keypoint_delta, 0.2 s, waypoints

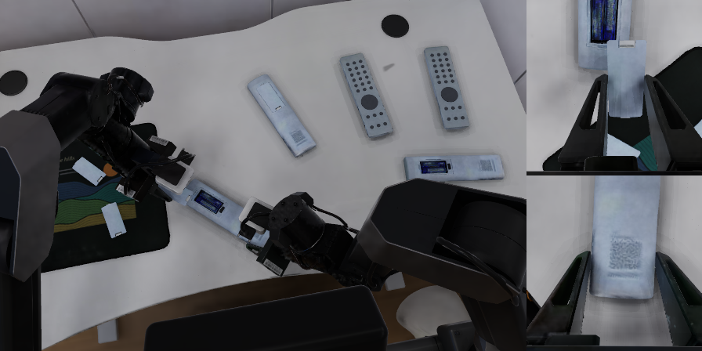R -6 757 150, -56 77 31, 49 0 87, 50. L -157 713 219, 38 90 -20, -48 1 -88, 27. Camera 778, 0 95 32, 100 0 0

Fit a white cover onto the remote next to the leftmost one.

R499506501507501512493501487 L517506502500499501496500488
